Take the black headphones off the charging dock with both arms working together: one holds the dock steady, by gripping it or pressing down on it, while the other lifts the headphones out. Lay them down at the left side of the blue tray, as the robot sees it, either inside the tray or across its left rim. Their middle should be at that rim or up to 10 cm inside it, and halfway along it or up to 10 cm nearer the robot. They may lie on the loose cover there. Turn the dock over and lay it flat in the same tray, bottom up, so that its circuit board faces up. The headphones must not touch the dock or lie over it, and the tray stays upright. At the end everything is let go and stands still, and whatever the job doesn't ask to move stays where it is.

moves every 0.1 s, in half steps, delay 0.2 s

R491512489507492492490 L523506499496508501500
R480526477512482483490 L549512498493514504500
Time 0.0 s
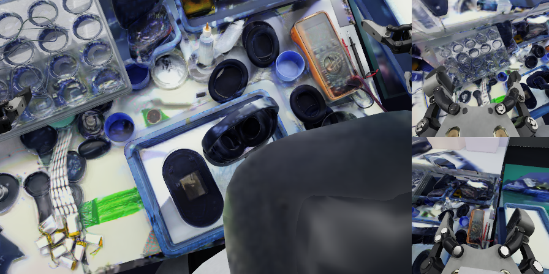C578 R580685348454530584588499548121e602709230 L413677308501555584600501498120e417686193

R476538470512480481484 L559512497492518506491e469468491
R476538470512480481490 L559510497493518504491e462458488
R476538470510480480485 L556516494490516505489
R476538470510480480489e543482461 L560518495488516505494
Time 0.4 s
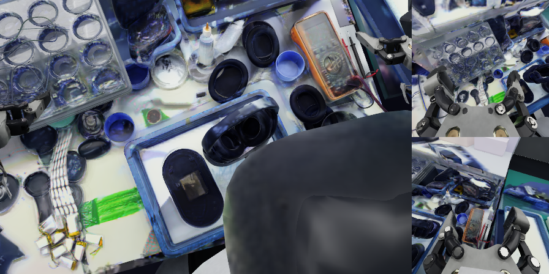C578 R576690343447527580579482558103e605708225 L423679308509559580599503487113e414683193

R476536470512480481484e554476460 L562512496490518505492e470462510
R475544467511478478489 L559510497492518506495e464454508
R475540467511478478484 L556514496490518505492
R474536469513480479489e547472475 L560514495490518505495
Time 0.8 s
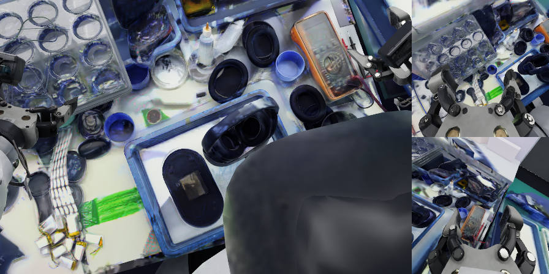C578 R571696338440528575566465566085e611705218 L434682307516565574597504476104e409677194

R474536469512480481484e566464476 L559510497492518506492e479468527
R473544465511478478490 L559510497493518504495e477464526
R476542468511478478485 L556512496490516505492
R475538467511478478489e564456495 L559512497490516505494
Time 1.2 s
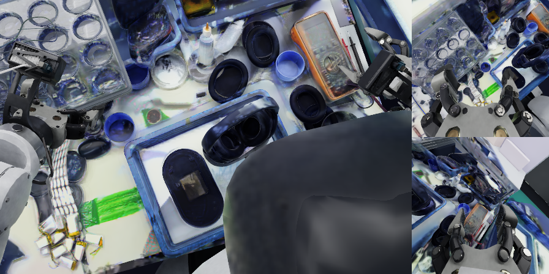C578 R566702332434530569550449570066e620700214 L446685306523571567593505464095e405672200

R475536467513478479484e575446500 L561508500493518504492e493484542
R474542463511476478489 L559510499493518502494e492478541
R475540465510478480485 L553512497492516506492
R478536470512480481490 L557512497490516505494
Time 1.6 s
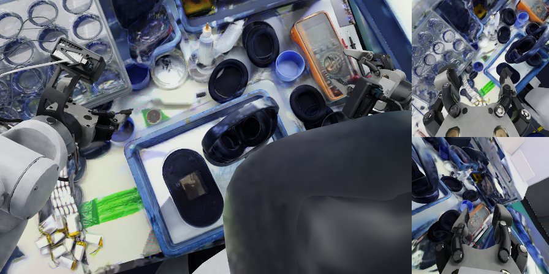C578 R561709326429533562531436571048e630692213 L458688306528575559588505452086e404669208

R476536470512480481485e541462515 L563510498491518503492e505490552
R476538468511480478489e540464519 L559510499493518502495e502480549
R475540465511478478484 L555512498493518504492
R473534467512478481489 L559512497491518503494
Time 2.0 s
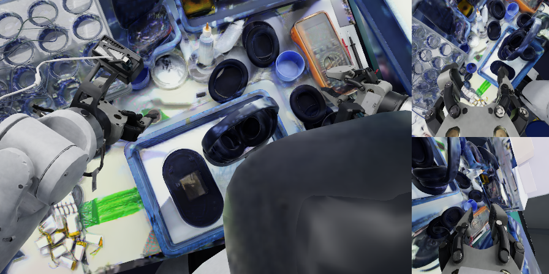C578 R557716321426538555512427567030e637687215 L469690305532580551581504442077e406668217

R475534467513478479485 L561510500491516503492e514486557
R475534467513478479490 L559510499493516504495e510476555
R473534467512478481489 L557512499492518506492
R473532467512478481493 L559512497490518505494
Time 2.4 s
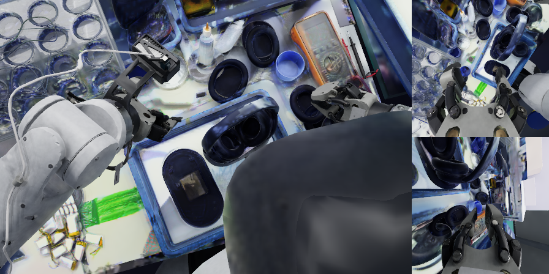C578 R553722315425545548491420559012e641682219 L481693304535584541574502433069e409666228

R474530469514478481492 L559512497491518503500e521482555
R474530469514478481500 L557512499493516504500e518472551
R475532467513478479500 L554512500492516506500
R474530469515478479500 L559512497491518503500
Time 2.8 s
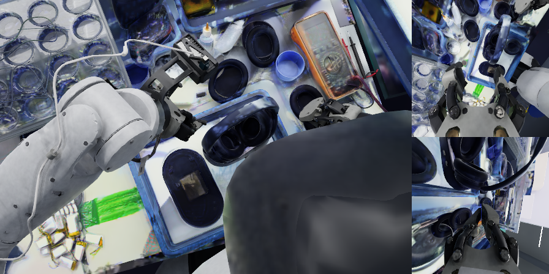C578 R548729309425551541471418548000e644679224 L492696304537587531565499424063e413664238

R482516482508486488500 L536508498495510503500
R484516483507488492500 L530506499495508503500e508464530
R484518483510488488500 L534508500495510503500e507456533
R485520481508488488500 L530508503496510505500
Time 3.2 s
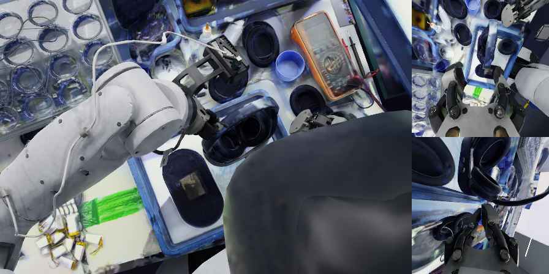C578 R544733305426556537457418538000e645679228 L501698303539589523558495419063e418662246

R486514485507490490500 L527506500495508503500
R489512488507490492500 L523504499496508501500e510470522
R491510489504492493500 L519504500498506501500e502460520
R494508492502494494500 L510504503499504504500
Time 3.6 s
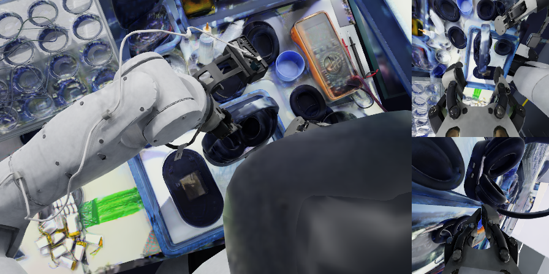C578 R541737302428559535448420530000e645679230 L508699302539591517553493416063e420657251

R494506494501496496500 L510504501
R495504494503496497500 L513502500498504501500
R496506493503496497500 L513502500e502464513
R494506492504496495500 L513502500498504501500e500456513
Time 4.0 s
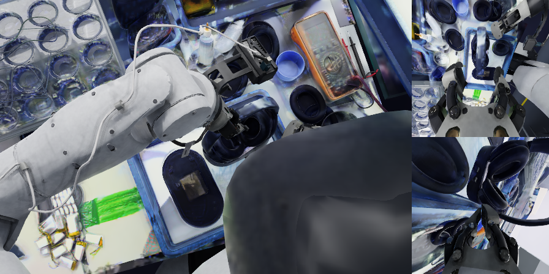C578 R541738301428561533445421527000e645679232 L509699303538591516552494415063e421652253

R495504496
hold
hold
hold
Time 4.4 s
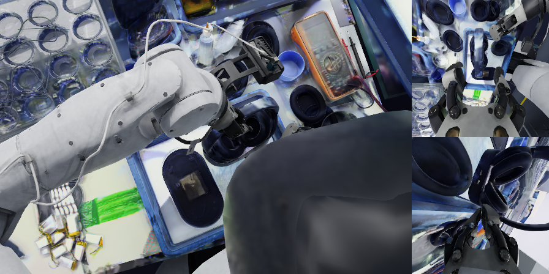C578 R540739300429562533443422525000e644680232 L511700303537592514550493414063e422648255

hold
R489514507 L509516505501502498491
R479524513 L514528509499502498491
R483518509 L509526505496502499494
R485516508 L507522504498500499493e505490506
R488520507 L508520502500500500494e505486506
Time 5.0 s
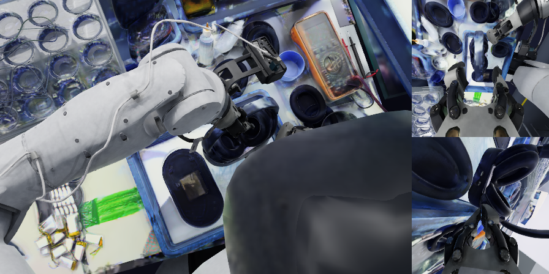C578 R537742302429562533443422525000e642683233 L513703304538591513548492413055e423648256

R488520507 L504518501
R493512504 L503512503
R495508503 L503512503
R498506499 L504514501
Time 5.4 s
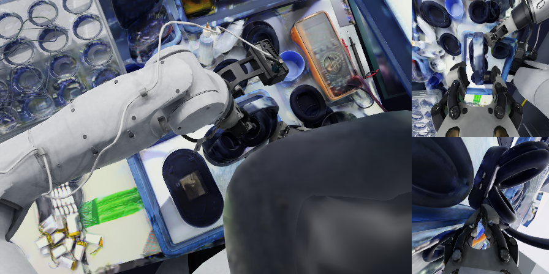C578 R535746303430563533442422525000e639686234 L514706304538591513548492413049e424648257

R498508499 L504514499
R498508499e503494509 L504514499e503492505
R498508499e505494512 L504514499e503490505
R502508501 L501510502
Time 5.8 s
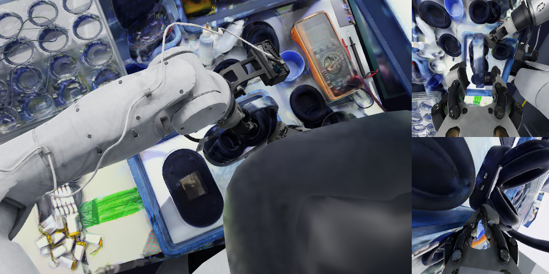C578 R535747303429562533443422525000e639687234 L516709305539591513548491413049e425648258

R504508499 L501504502500500500460
R505506497 L499502502500500500460
R505506497 L500500500500500500463
R505506497 L500500500500500500478
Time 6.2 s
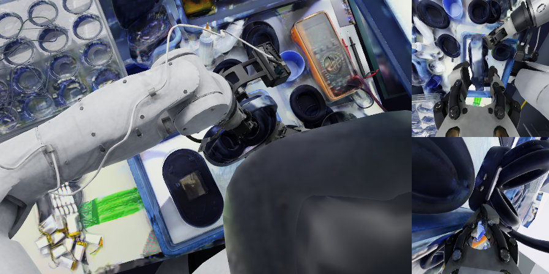C578 R534747303429562533443421524000e639686235 L516710305539591512548492413023e425647258

R505506497 L500500500500500500478
R505506497 L500500500500500500478
R502506499
R502506499
R502506499
R502506499
R502504499
R502504499
R502506499
R502506499
R502504499
R502504499
R502506499
R502506499
R502504499
R502504499 L500476500
R502506499 L500452500
R502506499 L499436502501498498490
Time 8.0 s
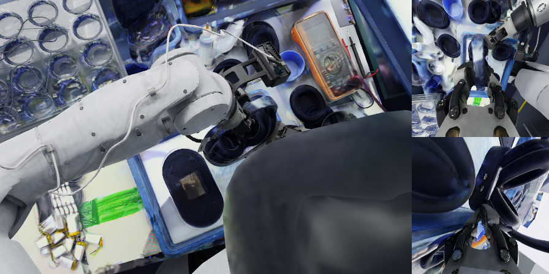C578 R534747303429562533443421524000e639686236 L515709304538592512548491413023e425646258

R502504499 L496438501
R502504499 L479458494499490491490
R502506499 L465478485499484483490
R502506499 L451494477496478478490
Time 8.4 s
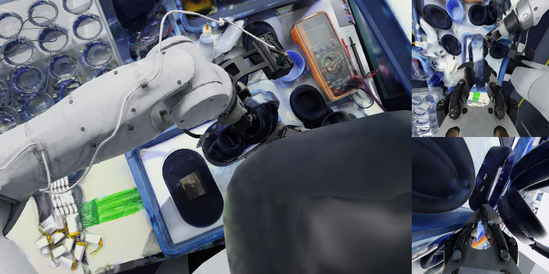C578 R534747303429562533443421524000e639686236 L515698304540591512550489414023e422644256

R502504499 L451500470492478477490
R502504499 L449502470492476477490
R502506499 L446504471493476475490
R502506499 L447506469493476475490
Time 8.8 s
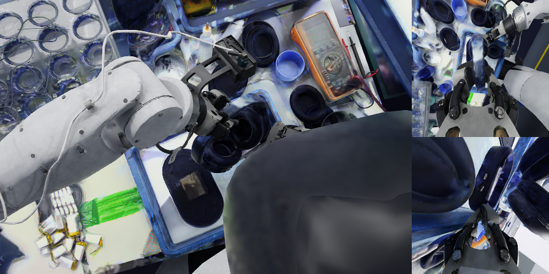C578 R534747303429562533443421524000e639686236 L505698299552584516561477424023e410646243

R502504499 L447508467492476477490
R502504499 L452510464492478477490
R502506499 L454512467493478475490
R507488496 L454516467493476475490
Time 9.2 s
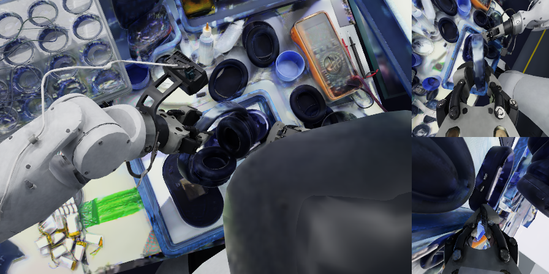C578 R534747303429562533443421524000e640686236 L495700292563575522567463436023e401648224

R512472493e521474506 L452518464492474477490
R508462494498502499514e520474508 L453520461491476476490
R502458499496502499505 L456522459491476474490
R493470496489506495505 L458528460491474474490
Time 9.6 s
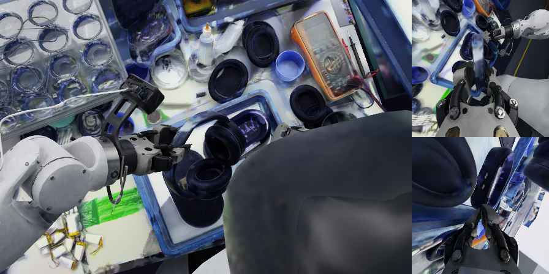C578 R537744302430564533442423527002e641684236 L487702286571564531569448449023e396645206

R486482498485510489500 L460530459491474474490
R477482499482512490506 L462532459489474474490
R473480500481514492505 L463532457489474474490
R473482498481514492507 L464534460489474474490
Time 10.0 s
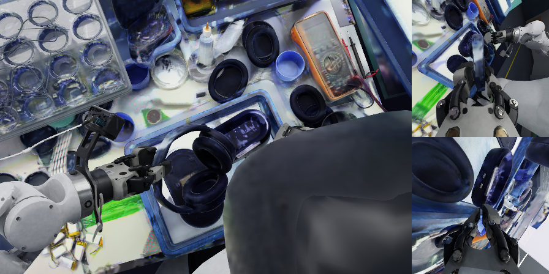C578 R537743300438572529438431538005e640685237 L480707280575553540566435462023e396640194

R473482500481512492505e490492581 L466538460489474474490
R477484501481512488507e501466611 L471540460491474474490
R486488504480512483505e491468610 L473542458489474474490
R483486501480512483507 L477544458490474472490
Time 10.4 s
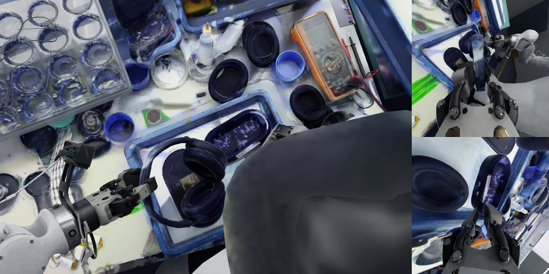C578 R534742298446581523438444555012e634690244 L474713273576541551558422477023e396636187

R482486505483512486505 L479546460490472472490
R475486501480512490506 L486548458488472471490
R477488499481512488500e461498559 L490548459490472470490
R477488499481512488506e462486564 L495548461490474472490
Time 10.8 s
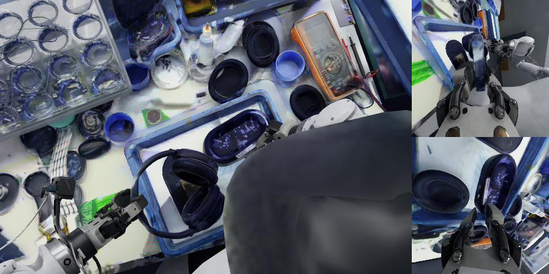C578 R532742296460591511439464570021e629687261 L470722264571528565542409493023e397639187

R480488502481512488500 L497550461490476472490
R484490505491506495500 L501530477493486483490
R484490504493506496500 L502528480494488486490
R487492496488508492500e482470547 L498524485496484484490
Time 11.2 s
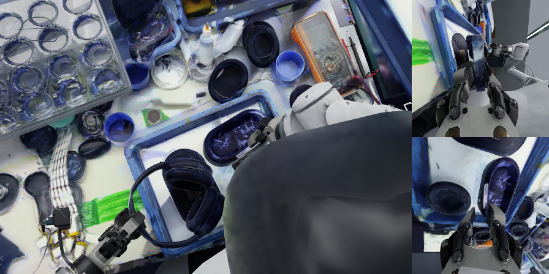C578 R530741295468595502442478578026e623686270 L469729259564520574527404503023e397645189

R484490499490508493500e482462553 L503530478495486484490
R491490508495504496500 L502518486497492491490e507524492
R493492504495504496500 L502516494e507518490
R489494501495504496500 L500516500
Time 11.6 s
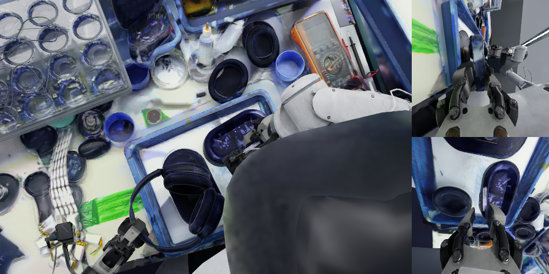C578 R528740294473596496445488583026e619681278 L470734256559516579517402508023e398651190

R487494500494504498500e490468533 L501514498
R490494499494504498500e493460536 L502510501
R496492507 L500510500
R493492504497502497500 L500512500
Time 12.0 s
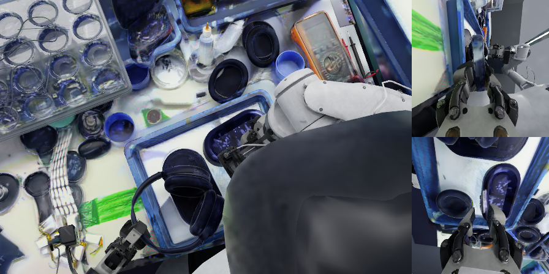C578 R527741293475597492447494585026e617679281 L470737255558516580516402508023e399654189

R490494499494504498500e489474524 L499516498498498499490
R491494501e492468525 L499514498
R496492505 L497508497
R497494503 L496504499
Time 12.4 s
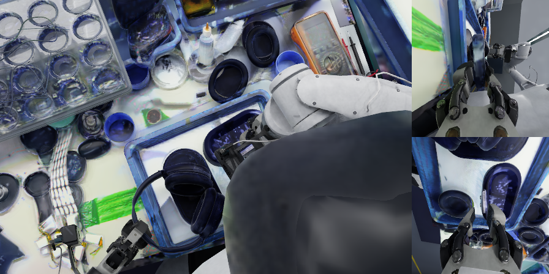C578 R526740293478597489448498586026e616674285 L470738256558515580515401508023e399656189

R496494501 L496504499
R494494500 L496504499
R496494501 L496504499
R496496499 L498504499
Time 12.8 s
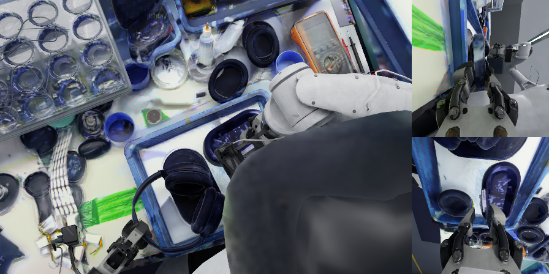C578 R527740294478597489449498586026e616672286 L470739256558515580515401508023e399657189

hold
hold
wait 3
R496514499 L500500500500500500540
R493528496 L500500500500500500540
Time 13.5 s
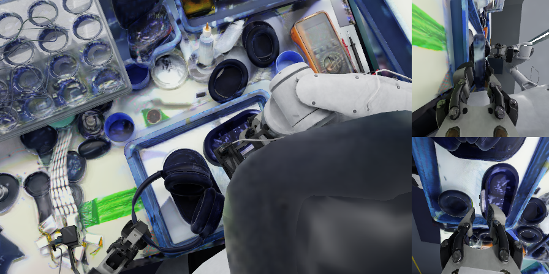C578 R526740294477597490449497586026e616673286 L470739255558516580516402508023e399657189

R494536492 L500498500501500498540
R495538490499502498500e488502507 L502496501501500498531
R494538492e488500507 L502498499500500500517
R495536496 L502498499500502500508
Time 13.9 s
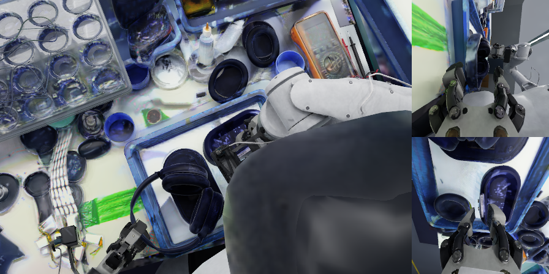C578 R524745293477597490450497586026e614674286 L469739255558516580515402509070e399656189

R497522497501500498473 L489494482
R501512496498500499473 L471490466
R502504499498500499485 L465492458
R504504499 L471490460
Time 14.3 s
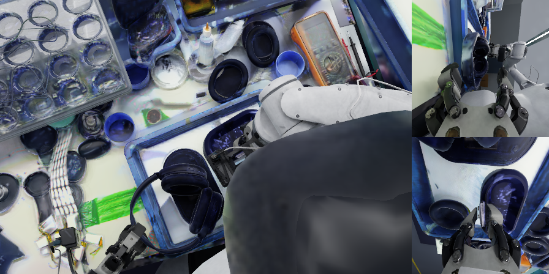C578 R523749292477597490449497586003e612675287 L468738252558515580515401508078e399654189

R504504499 L481472473
R504504499 L491454487
R504480499e503482509 L501446498
R502458499e506470514 L505448506501502498500
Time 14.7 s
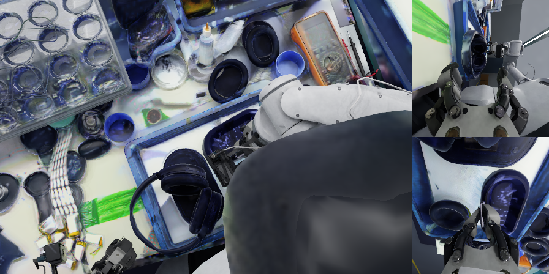C578 R523749292477597490449497586003e613674287 L464734247558516580515402509078e398649186

R498444508505498504498 L511454518502508499506
R496446507508496509498 L516460528502512499506
R496456507511490518498 L522468538502514499508
R493462508515486527498 L527472542503516497505
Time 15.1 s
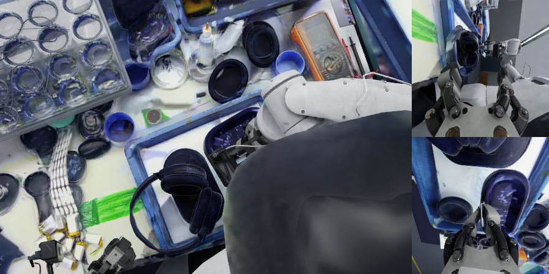C578 R524741292476597490448496586003e616670288 L466724249562516577514401508083e397641185

R496468507516484530498 L530472547503516497507
R497472503516482530498 L532472547503518497505
R497472503516482530498 L532472547503518497507
R497472503514484529498 L531472549503518497505
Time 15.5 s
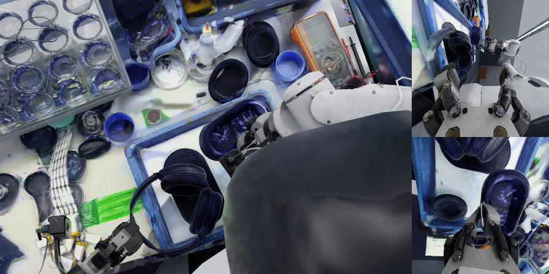C578 R522735294460591497442478579003e623668284 L471720255570514570513401507089e397640186

R497472503515484527498 L532472547503518497507
R497472503516482528498e539476474 L530472547503518497505
R497472503516482530498e539472474 L528474546503518497507
R500472506516484530498 L530474547503518497505
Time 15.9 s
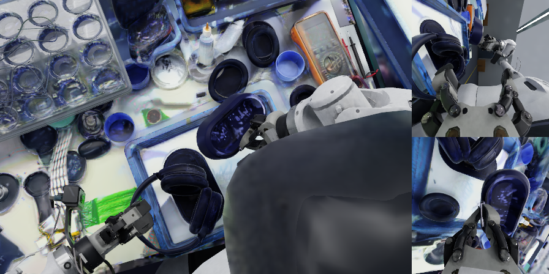C578 R521730295441581500440457567003e632667277 L477716264579512560511401505097e397643189

R500472506516484530498 L530476547503518497507e505538518
R499472502516482530498 L529474549503516497505e506540521
R499474504516482528498 L528476546503516497506
R498476506516482528498 L530476545503518497500
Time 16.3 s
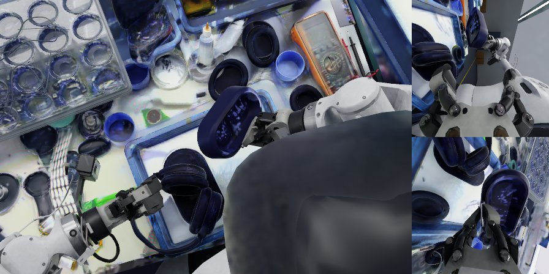C578 R519723296423564500445434551003e639662272 L484710273587509549509400503106e397650194

R498476506515484527498 L529474549503516497500
R501476504515484527498 L528474546503516497500
R498474506516482528498 L528474546503518497500
R498472506516482528498 L527472548503518497500
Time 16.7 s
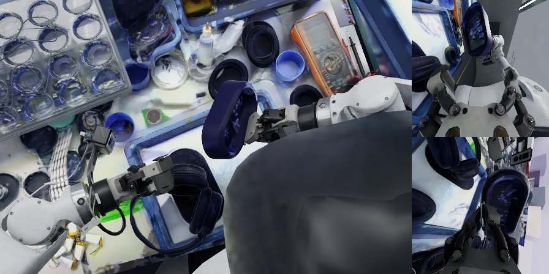C578 R518718297413549497454420538003e641661270 L489707280592507539507400502109e399656200

R498470508514484529498 L527468548503516497500
R496470505514484529498 L528468546503516497500
R494470506516482528498 L526466544501518496508
R494466506516482528498 L526464544501518496508
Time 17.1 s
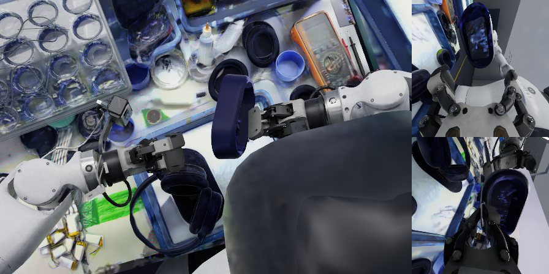C578 R518712298405530490468408523003e641661269 L495702288596505527505400501109e401662210

R493462508516484530498 L524464543503516497508
R495462509516484530498 L524466543503516497500
R493464508516482530498 L524466543503518497500
R493464508518482529498 L526464544501518496500
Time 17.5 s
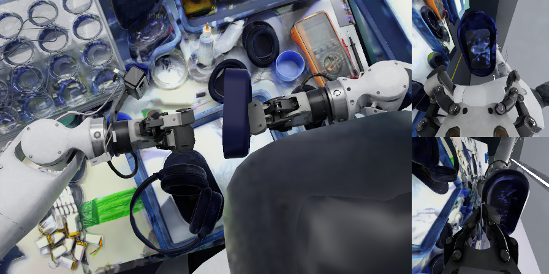C578 R517705299403511480487401509003e638664272 L500696295599502514502400500118e406666221

R494476506511490518498 L516476530501510498500e524514537
R496490505503498505498e494514498 L504490514e512510510
R499496502e500510494
R498496499
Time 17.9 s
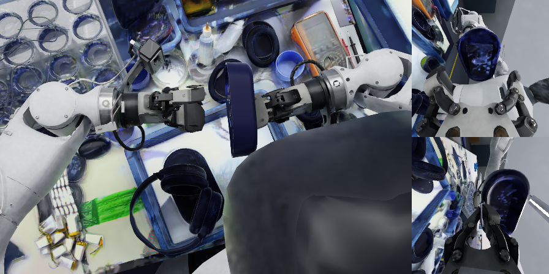C578 R516700301404499471501400500003e634668274 L504690302600500505500400499119e411668231

R499496498
R499496498
R499496498
hold
hold
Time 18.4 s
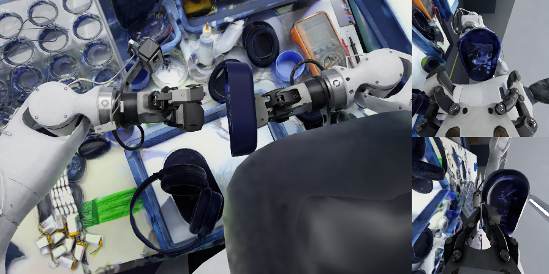C578 R516700300404499471501400500003e634668274 L504690302600500505500400500119e411669231

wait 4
L522498503
L544496507502500499500
L560494504
L558494501
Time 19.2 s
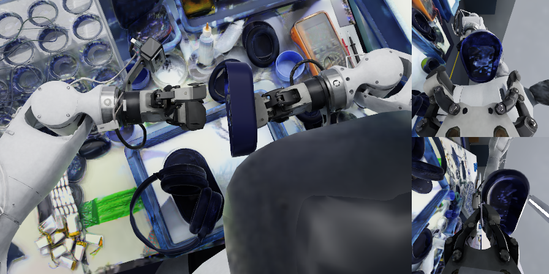C578 R515699300404498471502400500003e634668274 L506690303600500505500400499119e412669231

L546496500
L535496500
L519498500500500500460
L509496499500500500460
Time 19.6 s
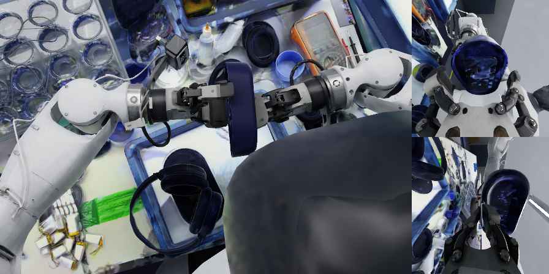C578 R515699300404499471502400500003e635668274 L517690303600499505499400499119e415671235

L502498499500500500460
L501500498500500500460
L501498498500500500460
L500498500500500500460
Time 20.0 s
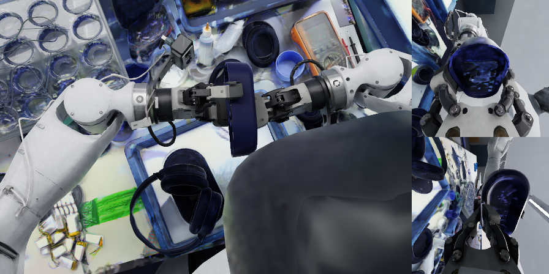C578 R515699300404499471501400500003e635668274 L518690303600499505499400499101e416672235

R499500502500500500524
R499500502500500500524
R500500500500500500518
hold
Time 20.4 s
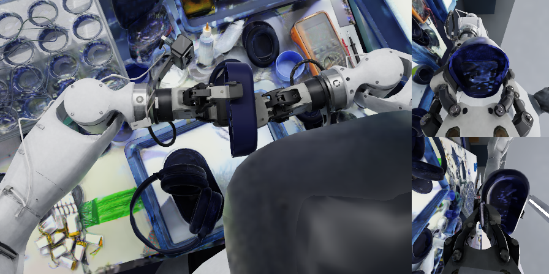C578 R515699300404499471501400500022e635668274 L518690303600499505500400499101e416672235

hold
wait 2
R523500501
R543500503
R554498508 L501518498504504516490
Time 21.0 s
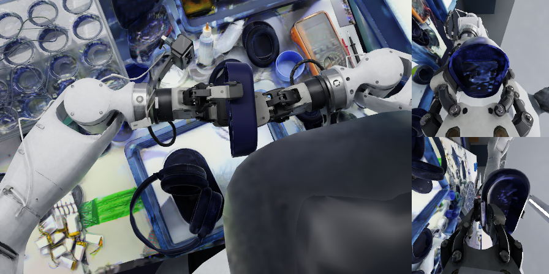C578 R516699300404498471502400500025e635668273 L518690303600499505499400499101e416671236

R552494508500504500500 L503536497507508531490
R550482513500510500507 L503542497508508536490e500484515
R548474513500512500507 L503542497507508538490e502484515
R546470514500512500510 L506540495508508536490
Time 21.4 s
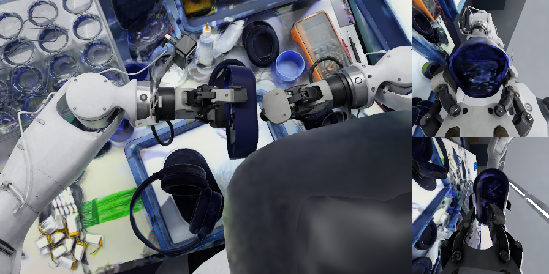C578 R526698302404498473502400500026e640664270 L518695303599514502514401496101e416669237

R546470514500512500506 L507536496508510536490
R543470515501512498509 L506540495508510536490
R543470515501512498506 L506538495508510536490
R546470514502512501509 L506540495508510536490
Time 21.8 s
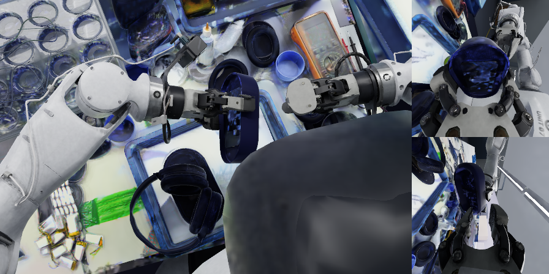C578 R536691305402498482502400500038e646657263 L517705302590543497542410489101e417665242

R547468517502512501506 L506540494508510536490
R546470514501512498506 L506540494507510538490
R544470513501512498500 L506542495507510538490
R544468513500512500500 L506540495508510536490e528490532
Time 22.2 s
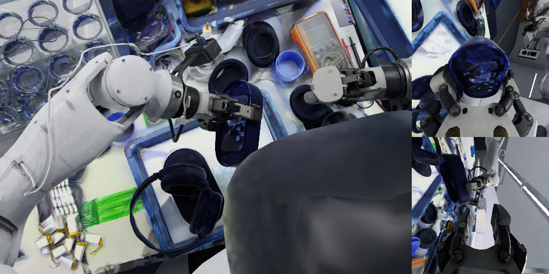C578 R544686307401498489502400500047e650651258 L517713302578563495561423483101e419661247

R544468513502510501500 L504542495507510538490e532492531
R527482508502506501500 L506540494506510535490
R510492503 L507540496508510536490
L503542497507508538490
